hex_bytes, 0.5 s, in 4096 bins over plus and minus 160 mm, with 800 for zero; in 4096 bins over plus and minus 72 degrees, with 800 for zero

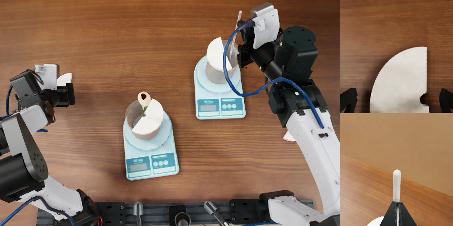R 173 583 401, -39 29 88, 90 -9 43, 4. L -351 871 361, -1 75 67, 100 0 0, 76. Camera 889, 1 95 30, 100 -1 0

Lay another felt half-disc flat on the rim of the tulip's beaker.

6177C38877CA821806FFF8007FF8008008008002FB
